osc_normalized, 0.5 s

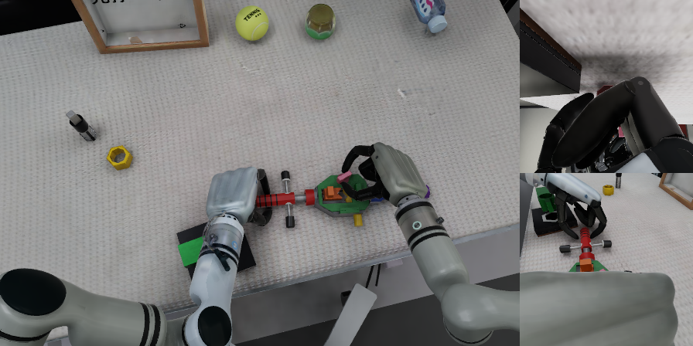R 355 -140 41, 27 82 -50, 95 -31 1, 17, tips -15 99 106, -32 115 132, -29 87 77, -41 86 60, -60 81 54. L 348 0 9, -14 -73 -67, 98 -18 -2, 27, tips 17 94 111, 41 116 138, 36 84 80, 49 85 63, 64 81 53. Camera 154 62 770, 31 -8 -95, -22 -98 0

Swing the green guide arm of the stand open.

[0.110, -0.101, 0.255, -0.004, 0.003, -0.003, 0.42, -0.005, -0.008, 0.015, -0.002, 0.016, 0.006, 0.000, 0.000, 0.000, 0.000, 0.000, 0.000, 0.000, 0.000, 0.000, -0.011, 0.014, 0.259, 0.023, -0.024, -0.165, 0.18, 0.005, -0.008, 0.014, 0.002, 0.019, 0.006, 0.000, 0.000, 0.000, 0.000, 0.000, 0.000, 0.000, 0.000, 0.000]
